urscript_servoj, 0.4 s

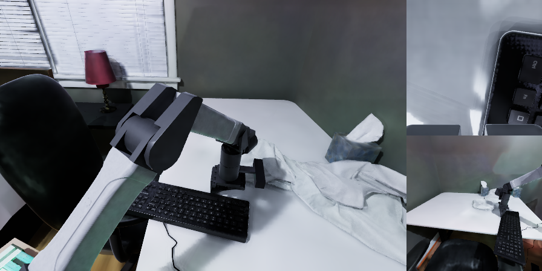R joints -20 139 107 -52 -4 55, 445 -114 13, 11 3 -99, -96 -25 -12, 0. Camera -14 -252 507, 80 31 -51, 37 -93 3
servoj([-0.3547, 2.4314, 1.8632, -0.9074, -0.0660, 0.9667])
rq_move(255)

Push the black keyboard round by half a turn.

servoj([-0.3565, 2.4177, 1.8800, -0.9792, -0.0105, 0.9963])
